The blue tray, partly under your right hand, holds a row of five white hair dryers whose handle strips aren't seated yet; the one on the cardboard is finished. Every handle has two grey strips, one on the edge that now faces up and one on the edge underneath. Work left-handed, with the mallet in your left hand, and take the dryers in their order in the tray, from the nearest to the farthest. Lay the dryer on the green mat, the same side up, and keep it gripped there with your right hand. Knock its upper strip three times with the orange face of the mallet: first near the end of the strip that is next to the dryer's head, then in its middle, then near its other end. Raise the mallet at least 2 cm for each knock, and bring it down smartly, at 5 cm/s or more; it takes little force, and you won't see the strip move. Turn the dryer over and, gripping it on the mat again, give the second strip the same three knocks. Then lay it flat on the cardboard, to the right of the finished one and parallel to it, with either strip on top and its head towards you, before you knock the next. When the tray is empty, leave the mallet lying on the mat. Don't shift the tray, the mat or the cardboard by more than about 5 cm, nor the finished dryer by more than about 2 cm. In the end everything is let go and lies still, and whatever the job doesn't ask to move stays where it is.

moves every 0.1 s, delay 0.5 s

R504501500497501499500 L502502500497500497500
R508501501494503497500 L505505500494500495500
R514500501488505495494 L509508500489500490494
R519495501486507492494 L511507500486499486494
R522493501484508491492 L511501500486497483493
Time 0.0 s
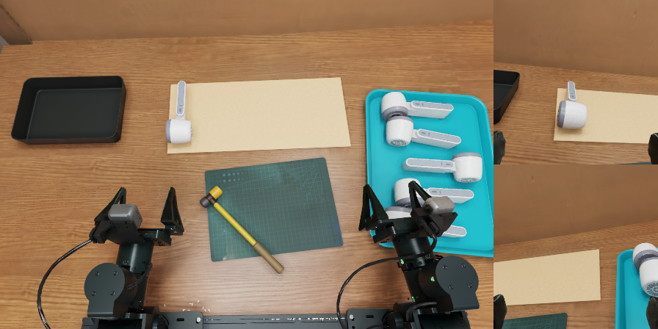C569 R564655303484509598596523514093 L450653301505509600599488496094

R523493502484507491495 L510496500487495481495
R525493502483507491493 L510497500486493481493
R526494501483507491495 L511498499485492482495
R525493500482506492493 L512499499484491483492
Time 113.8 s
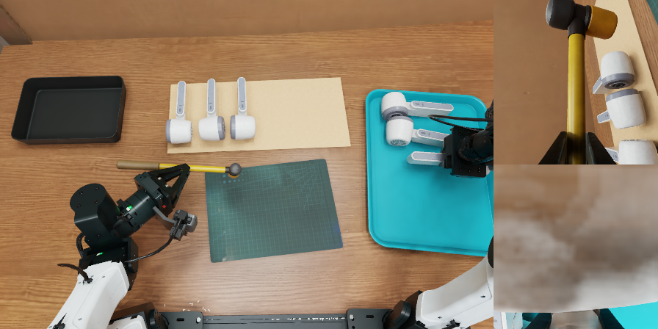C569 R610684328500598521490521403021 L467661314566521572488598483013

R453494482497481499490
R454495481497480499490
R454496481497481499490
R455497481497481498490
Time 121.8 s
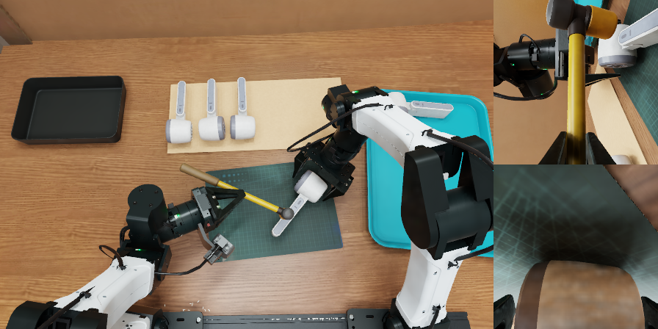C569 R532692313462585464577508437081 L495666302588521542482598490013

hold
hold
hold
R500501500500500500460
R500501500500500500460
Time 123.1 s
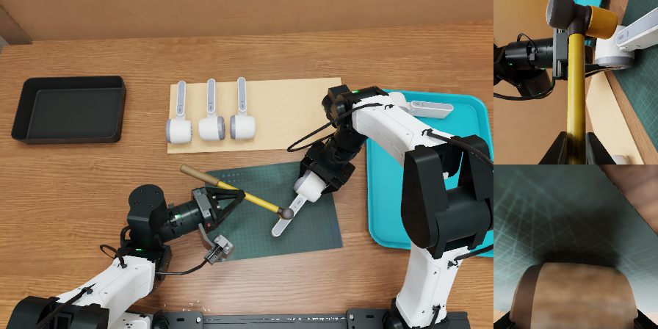C569 R533692313462585464577508437051 L495667302588521542482598489013

R500501500 L506499506
L511498512
L517496521498499500490
L519490531
L518485534502498499490
L515486531502497499490
L509503521497498500490
L504519514493498502490
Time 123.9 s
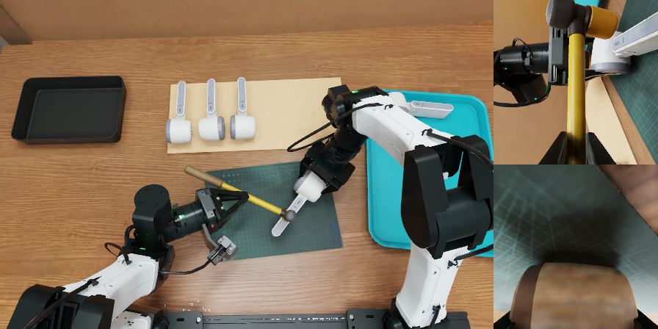C569 R533692313462585464577508437051 L498670302589523540481597485013

L501531508489498503490
L501532505489499503490
L502502508499500500490
L501481509507499499490
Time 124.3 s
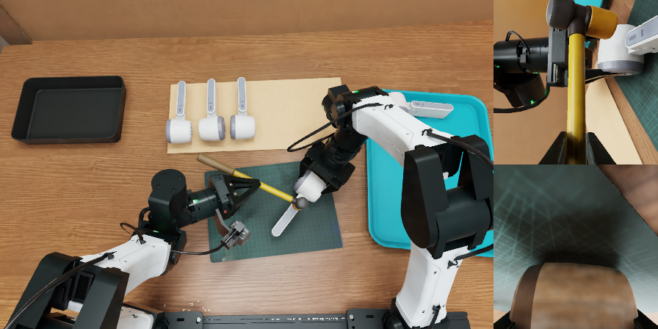C569 R533692313462585464577508437051 L503669309588524540481597483013

L500480508508499500490
L493471500513499499490
L486467490515500498490
L483468484515501498490
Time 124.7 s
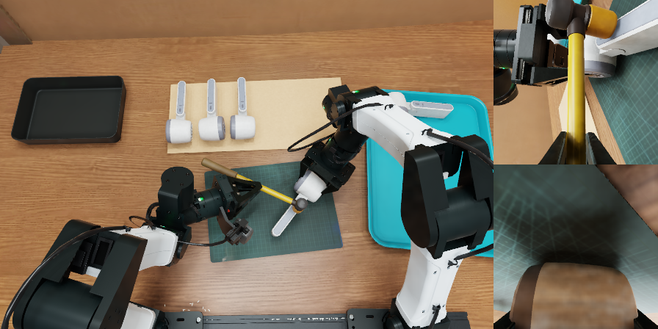C569 R533692313462585464577508437051 L504678309588530537480594472013

L486493486505501500490
L491519488495502502490
L495524491492502502490
L496530492489502503490
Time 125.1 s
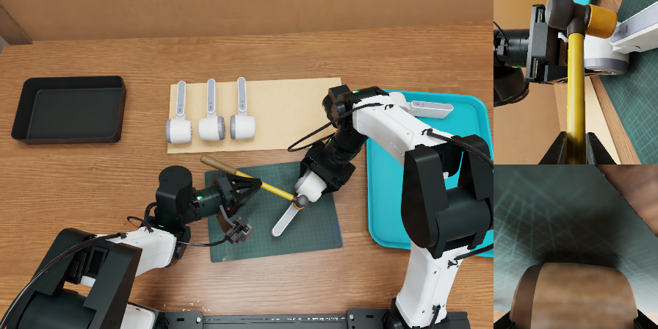C569 R533692313462585464577508437051 L502671309587526541481596480013

L497533492487502503490
L498526494490502502490
L499498499501502500490
L499482501509501500490
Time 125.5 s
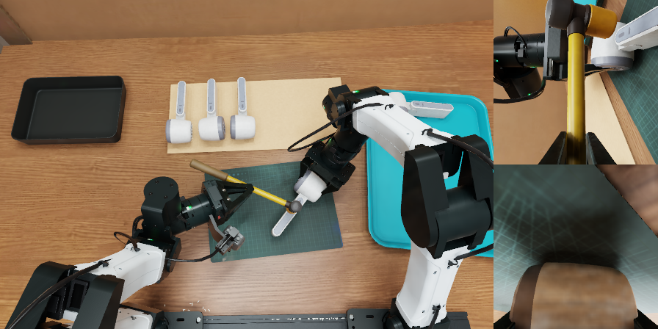C569 R533692313462585464577508437051 L499673305587527542480596480013

L499480502510501500490
L492472495514501499490
L484470487516500499490
L482469483518501499490
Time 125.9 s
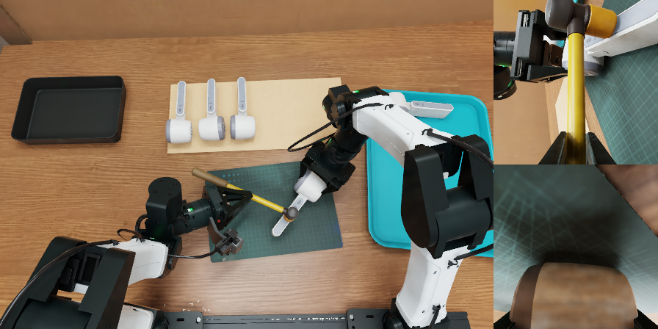C569 R533692313462585464577508437051 L498678304587530539480594472013

L488493485506502500490
L493520487494503501490
L496527489490503502490
L497531489487503502490
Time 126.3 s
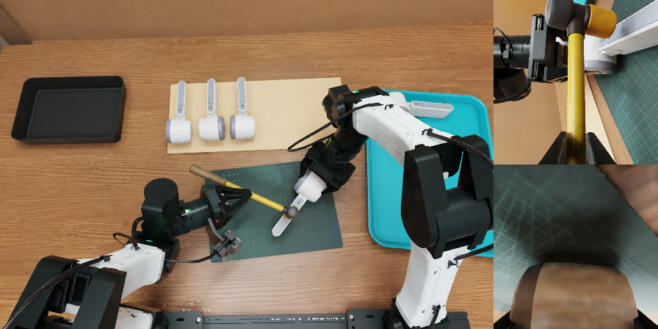C569 R533692313462585464577508437051 L496671303587526542481596482013

L498532490485503501490
L498527491487502500490
L499500497500502499490
L499483500510501500490
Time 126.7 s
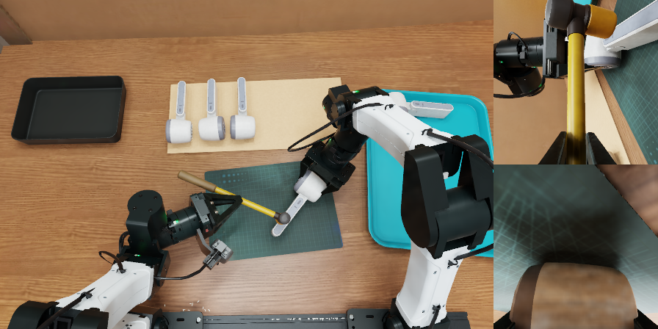C569 R533692313462585464577508437051 L493674299587527542480596481013

L499479501512501501490
L499468503517501500490
L499462503519500499490
L499467502517500499490
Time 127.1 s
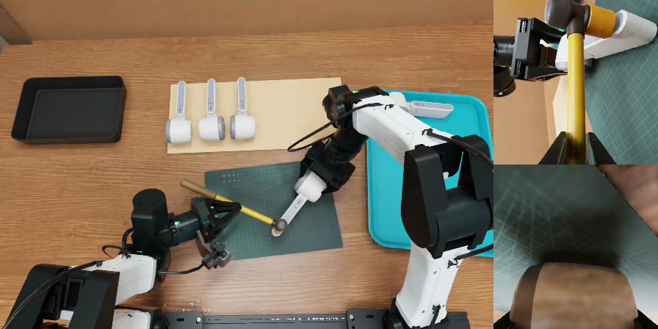C569 R533692313462585464577508437051 L493679298587530539480594471013

R500494501502500500490 L495473507513497499490
R499487504504500501490 L491477513510494498490
R498475507509500502490 L483484524504488496490
R498462510514500503490 L476492534498482495490
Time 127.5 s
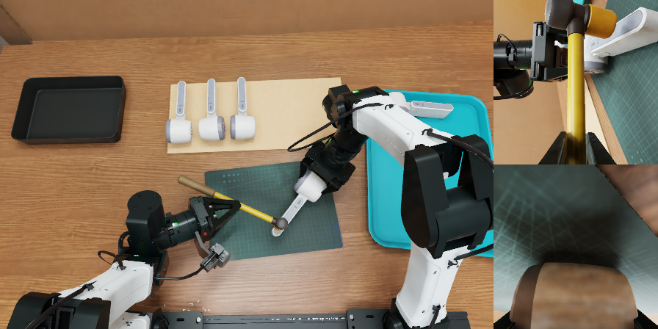C569 R533692313462585464577508437051 L493670299588523542481597487013

R498462510513500503490 L479500530494485496490
R497459508517499500490 L478501533492483495490
R498459503518499495490 L475497539494481495490
R498464501516499495490 L477494537495483496490
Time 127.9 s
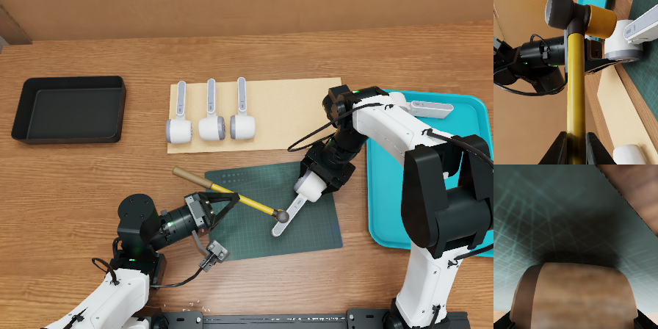C569 R533692313462585464577508437051 L491662301586515548483599500013

R498462501518499494490 L475493540495482495490
R499463500519499492490 L473492544496480495490
R501469499515499492490 L476493538497483496490
R500469501518499492490 L477492536497484496490
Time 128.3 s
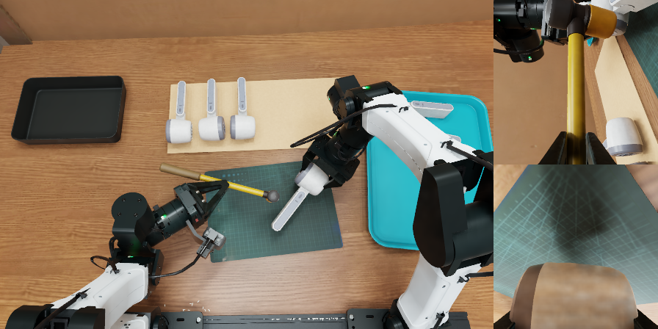C569 R533682315462589476578517439051 L485665309578516560488599488013

R502471501521499490490 L477491534498484496490
R501470499524499489490 L482490528500488497490
R502469499525499488490 L486489521502491498490
R504472501525500488490 L490488515503495499490
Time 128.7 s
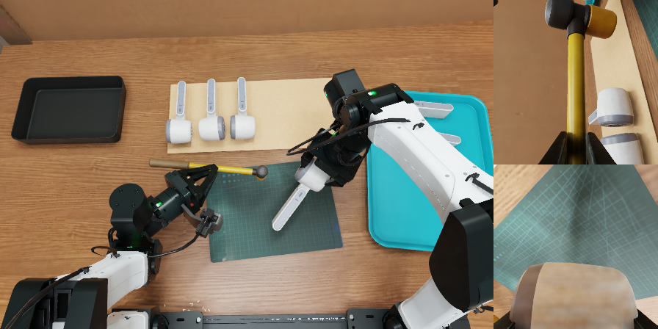C569 R531672314469594491581521445051 L479666318568519570495598478013

R506476501525501487490 L492488513503496500490
R507478501525501487490 L493488512504497500490
R507477501526501487490 L493488512504497500490
R507478502526501487490 L495490509503498500490
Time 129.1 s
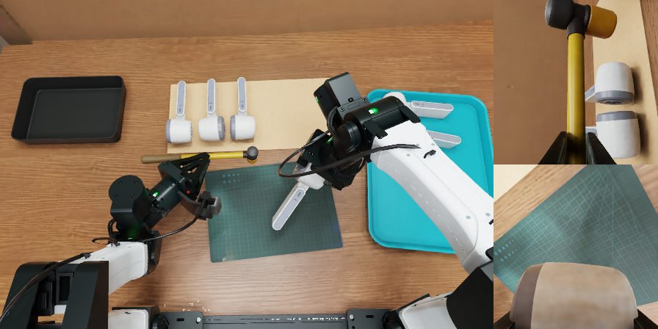C569 R529665314476597510585525453051 L476667323561521576500596474013

R508479502527501487490 L497494506
R509482503527502487490 L499497503
R509482503527502487490
R510483503527502487490
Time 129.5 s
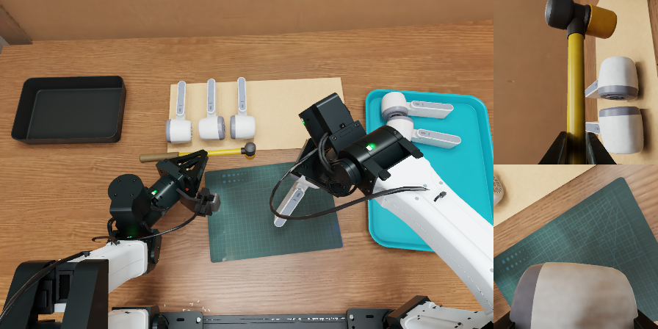C569 R528661312486594532589526462051 L474666325560519578501597475013

R510484503528502487490
R511485502528502486490
R511486502528502485490
R511487502528502485490
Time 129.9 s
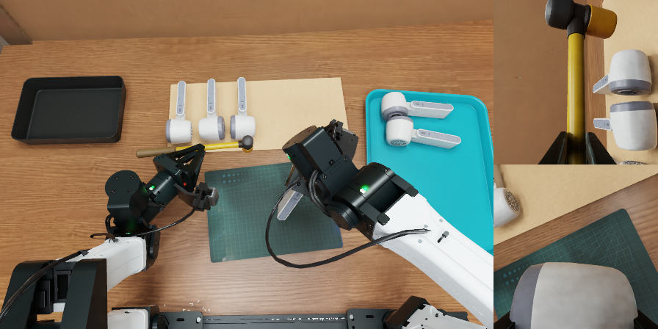C569 R527659311494584554593524472051 L474664327559518579501597477013

R511487502528502485490
R512487500527502484490
R513487499527502484490
R513489499527503483490
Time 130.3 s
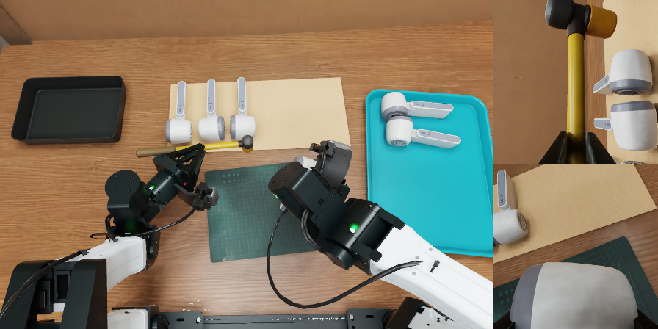C569 R526660311500568573595521479051 L474664327559518579501597477013

R513492498526503481490
R513499496524504479490
R514507495519504476490
R514509495511504476490
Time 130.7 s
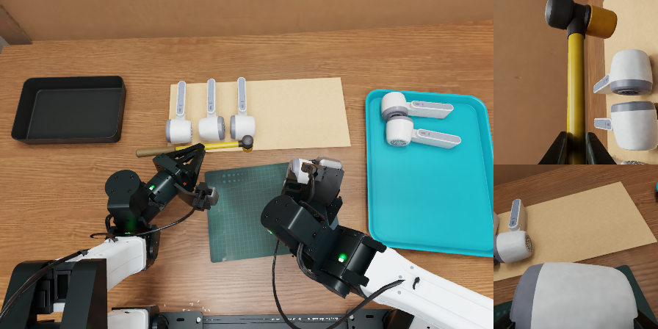C569 R525661311503546589598518487051 L474664327559518579501597477013

R512509496505504478490
R507506497503503485490
R504505498502503490490
R503506498502502493490
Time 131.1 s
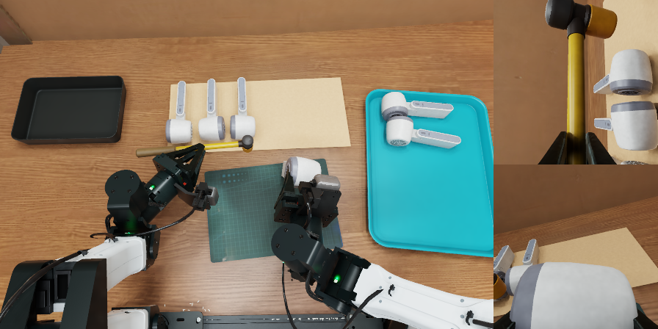C569 R525659311504516599598519493051 L474664327559518579501597477013

R502505498502502495490
R502505498501502495490
R502502498501502496490
R502498499
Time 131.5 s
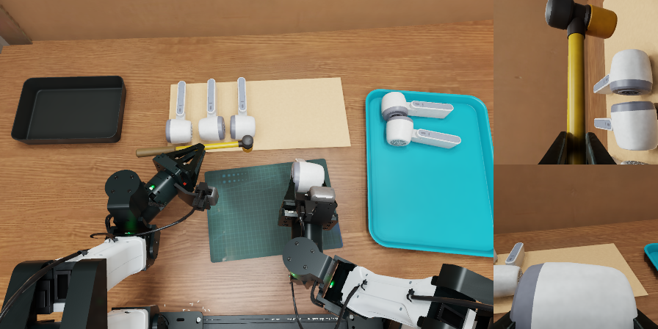C569 R527663311508510599600504492051 L474664327559518579501597477013

R502497499
R501497499
R501496499
R501496499
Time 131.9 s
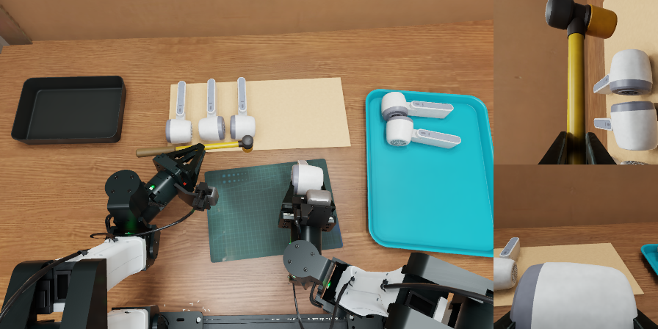C569 R527666311509509599600500491051 L474664327559518579501597477013

R501497499
R500497500
R500497500
R500498500
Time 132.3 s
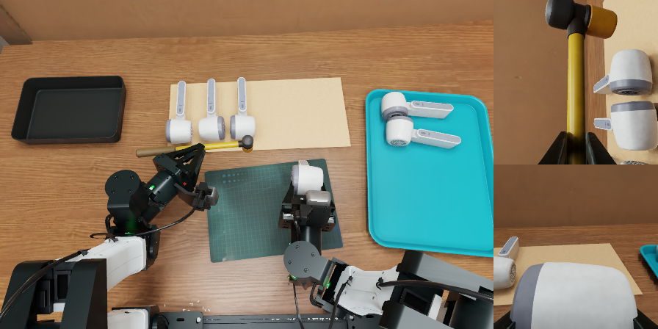C569 R528666310509508599600499491051 L474664327559518579501597477013

R499498500
R499498500
R499498500
R499498501
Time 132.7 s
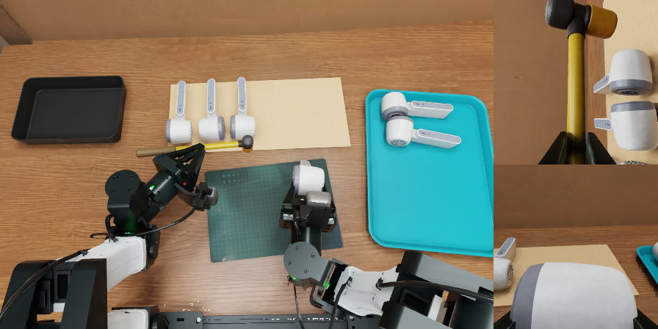C569 R528666310510508599599499490051 L474664327559518579501597477013

R499498501
R499498501
hold
hold
R499498501500500501508
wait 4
R500504500
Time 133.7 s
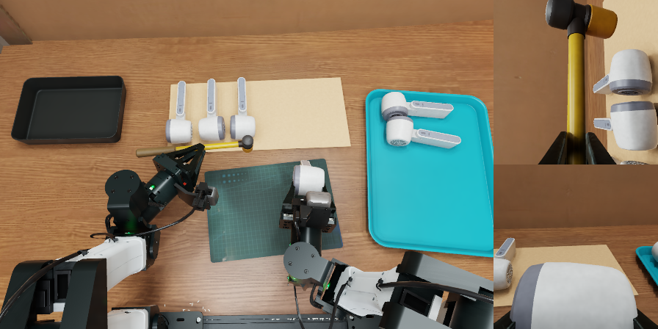C569 R528665310510508599599499490051 L474664327559518579501597477013

R500508500
R499512492496500501500 L507501496500502500490
R499517485490500500500 L514502492500505500490
R499517475487500505500 L525504486500508500490
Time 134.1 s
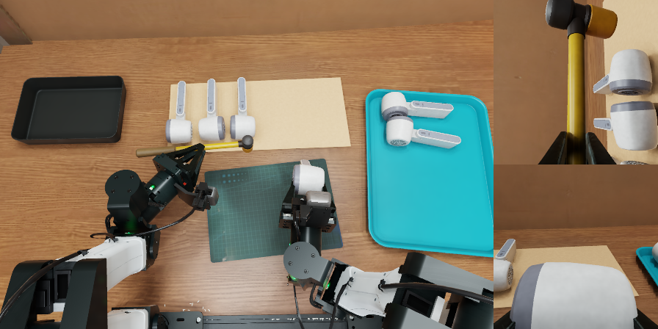C569 R528665310510508599599499490051 L474664327559518579501597477013

R501520470485502510500 L534506480500511500490
R502526468484504515500 L538509476499513500490
R500528470484506520500 L536514473498512500490
R496523479488505521500 L526514477497509500490
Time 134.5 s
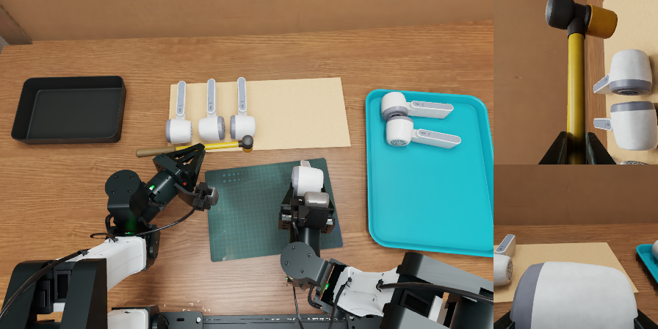C569 R527668308510513599599492491051 L474664327559518578501597477013

R494530480485505520500 L526514476497509500490
R493539478480503515500 L527513476497509500490
R493538480481501511500 L523513478497508500490
R494538482480500509500 L520513479496507501490
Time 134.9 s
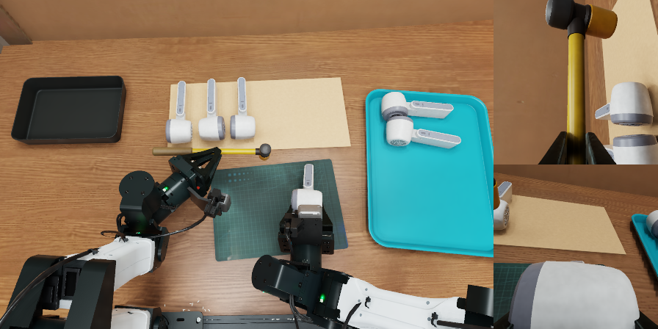C569 R529674298513532594598484492051 L486664322569516571499598479013

R496536484481500506500 L519512480497506501490
R497536484481499504500 L520511480497507500490
R499532486483499502500 L515512482497505500490
R500525489487499500500 L511511484497504500490
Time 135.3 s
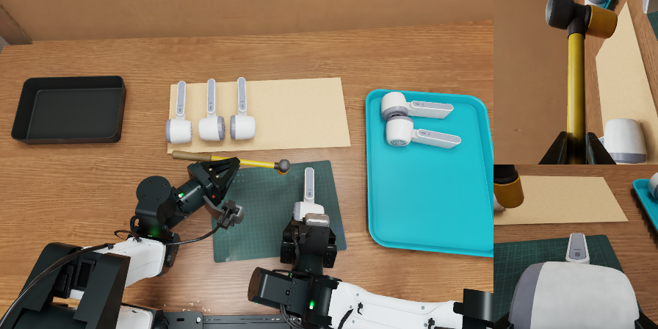C569 R528680293512544589599496489051 L494666318576516563496598479013

R501520492490499499500 L510510485497503500490
R502517493492499499500 L509510485497503501490
R502516493493499499500 L508509486497503501490
R502516493493499498500 L507509486497503501490
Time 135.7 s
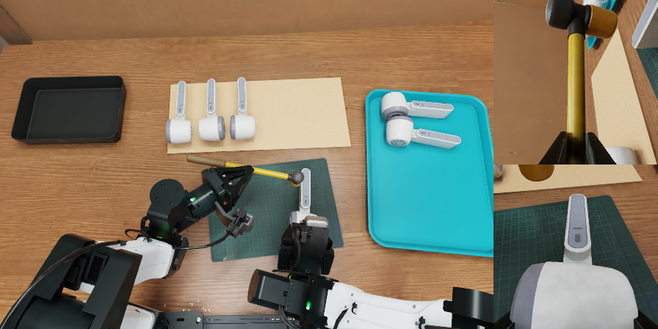C569 R527686290508556583599501489051 L500667314580516557495598480013

R502516493493499498500 L507509487497503501490
R502513494494500499500 L507509487497502501490
R502508496497500500500 L505508489
R502505498 L502507491
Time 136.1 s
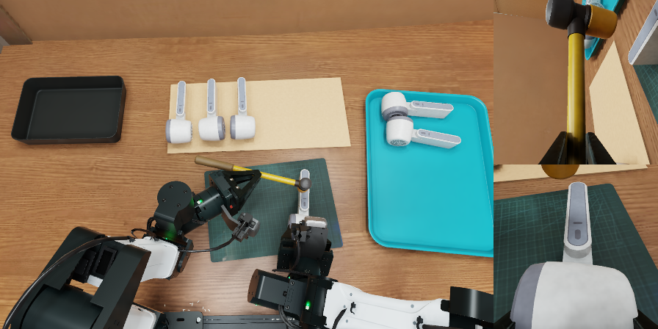C569 R527687290508557582599501489051 L504667312582516554494598480013

R503504499 L500507492
R503503499 L500507492
R502502499 L500507492
R502501499 L500506492
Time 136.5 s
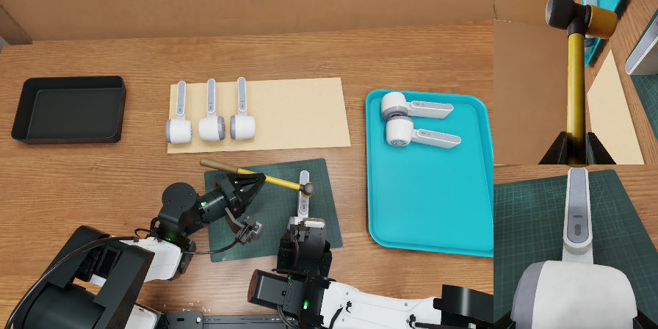C569 R527690288508561579599500490051 L506668311584517552493598480013

R502501499 L500505493
R502500500 L500504495
R503500500 L500501497
R502500500
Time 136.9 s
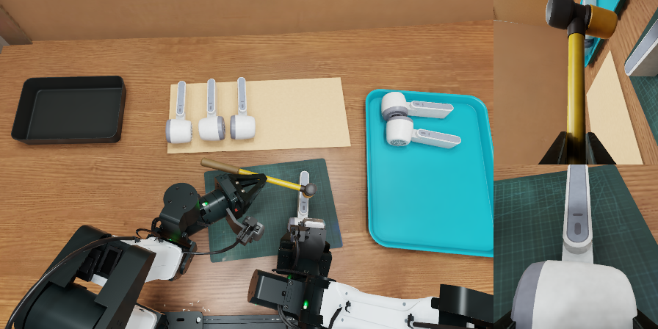C569 R527691288508562578599501489051 L506669311584517552493598479013

hold
hold
hold
hold
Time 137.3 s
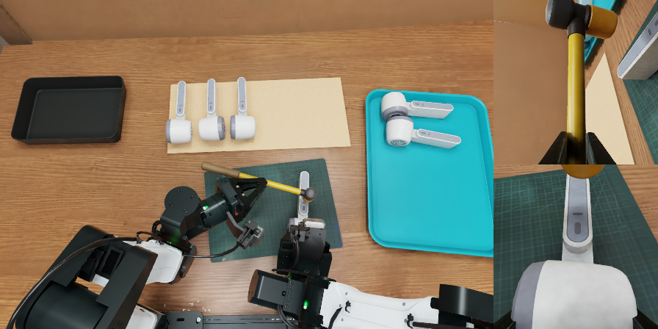C569 R527691288508562578599501490051 L506670309584518552492597478013

hold
R501500500500500500490 L499496499
R500501500 L499493498501500499490
L499507498497500500490
L499523497492500502490
L498537495487500505490
L498543494485500506490
L499514498495500502490
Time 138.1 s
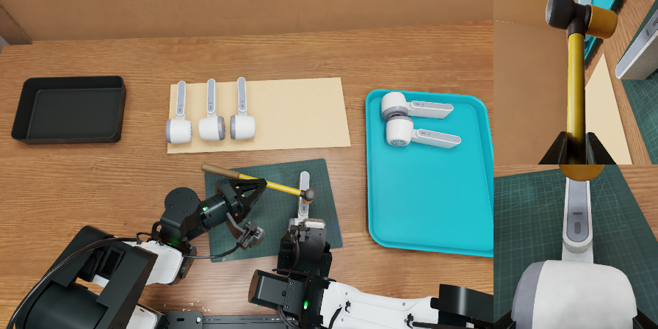C569 R527692288508562578599501490051 L506670309584518552493597477013

L501487502504500498490
L502475514508501498490
L504468526511501497490
L506469532511501497490
